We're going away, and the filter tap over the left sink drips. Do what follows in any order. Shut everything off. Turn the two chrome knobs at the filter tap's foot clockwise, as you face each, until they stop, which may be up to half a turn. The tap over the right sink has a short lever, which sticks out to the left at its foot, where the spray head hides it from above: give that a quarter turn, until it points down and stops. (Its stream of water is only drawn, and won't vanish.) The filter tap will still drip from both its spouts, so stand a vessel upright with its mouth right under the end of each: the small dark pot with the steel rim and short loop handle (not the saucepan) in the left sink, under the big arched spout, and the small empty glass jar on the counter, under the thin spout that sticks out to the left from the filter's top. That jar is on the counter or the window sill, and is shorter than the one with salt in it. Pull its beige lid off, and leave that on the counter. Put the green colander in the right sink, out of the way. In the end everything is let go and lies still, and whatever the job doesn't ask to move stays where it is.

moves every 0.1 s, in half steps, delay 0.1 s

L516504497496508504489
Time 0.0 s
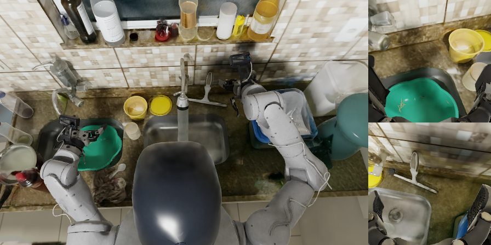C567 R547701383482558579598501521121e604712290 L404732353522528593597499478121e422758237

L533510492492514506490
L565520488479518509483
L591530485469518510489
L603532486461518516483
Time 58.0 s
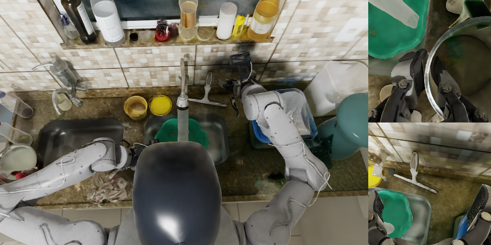C567 R547701383482558579598501521121e604712290 L470752310560580508517497402007e366690261

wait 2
L481502511496486502493
L461502522494474502493
L422506540488452501493
L395508552482432499493
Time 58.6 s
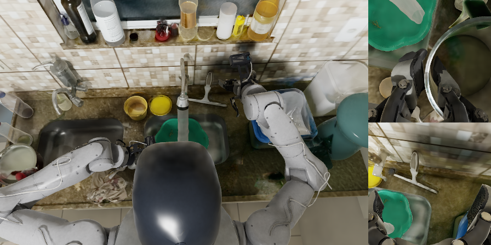C567 R547701383482558579598501521121e604712290 L463752314558580515536492407007e365689256

L378512559480424497493
L381512555482426493493
L379512553485426487493
L379514551487426485493
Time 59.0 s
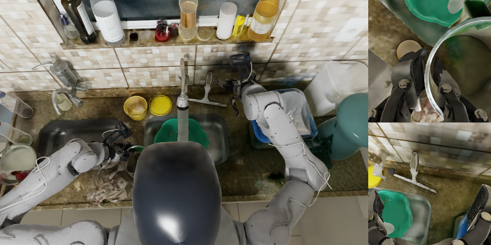C567 R547701383482558579598501521121e604712290 L439753326549580534577478440007e362686243

L375520549491428485493
L377522545493432488493
L376532539494440496493
L380536535496450500493
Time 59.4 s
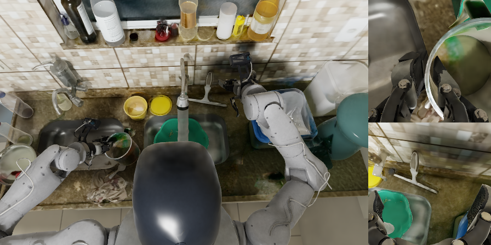C567 R547701383482558579598501521121e604712290 L414757337534579551594469485007e362684235

L382548529497460510493
L382556525499464518493
L389564522499468524493
L393568520497468526493
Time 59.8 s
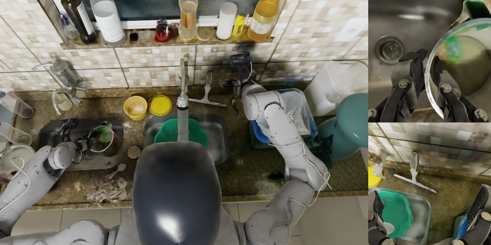C567 R547701383482558579598501521121e604712290 L389767343510581558597480512007e362685237

L399576518497468526493
L403582516497470524493
L437586508495480516493
L466584504495488510493
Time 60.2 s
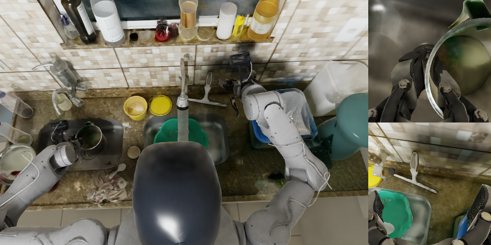C567 R547701383482558579598501521121e604712290 L370782347484581556594496533007e362690244

L492566500e505538522
L498550498e503532510
L500534496
L500524496
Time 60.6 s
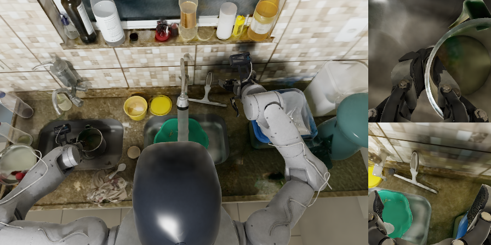C567 R547701383482558579598501521121e604712290 L369792346482582554594498535007e363695248

L500508500
L502506498
L502506496
L502506496
L502506496
L502506496
L502506496
L500504496
L500504498
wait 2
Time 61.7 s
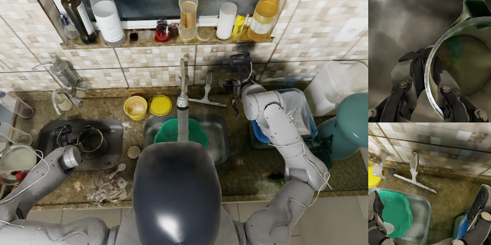C567 R547701383482558579598501521121e604712290 L369793347482582555594498534007e363695249

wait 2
L500502498500500500529
L500500498500500500529
L500498500500500500523
L500496502502500500506
L498476502
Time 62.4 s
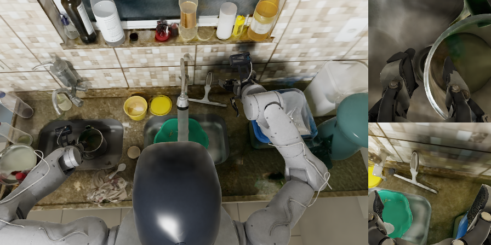C567 R547701383482558579598501521121e604712290 L369794347482582555594498534035e363695248

L498456500
L496414498
L498386496
L507380476
